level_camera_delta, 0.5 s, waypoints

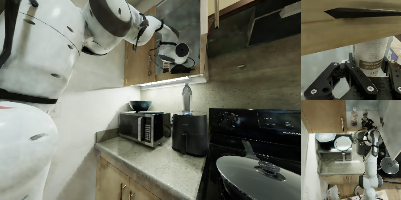R 237 -370 801, 21 -21 95, -98 1 22, 53. Camera 359, 0 -6 100, 100 -1 0

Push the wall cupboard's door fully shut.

R501503501500500500535
